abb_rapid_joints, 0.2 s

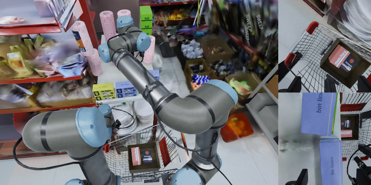R joints -57 -107 -66 -96 90 122, 591 -31 209, 0 -1 -100, -100 -1 0, 78. L joints -88 -106 -138 -28 90 -38, 384 128 -194, -1 0 -100, 64 -77 0, 88. Camera -93 -55 830, 64 -3 -77, -8 -100 -3
T_ROB_R: MoveAbsJ [-57.4,-106.9,-66.1,-95.8,90.3,121.7], vmax, fine, tool0;
T_ROB_R: g_MoveTo 78.1;
T_ROB_L: MoveAbsJ [-88.1,-105.9,-138.3,-27.7,90.0,-38.2], vmax, fine, tool0;
T_ROB_L: g_MoveTo 87.6;

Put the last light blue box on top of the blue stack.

T_ROB_R: MoveAbsJ [-63.4,-105.6,-66.3,-96.6,90.6,119.3], vmax, fine, tool0;
T_ROB_R: g_MoveTo 78.2;
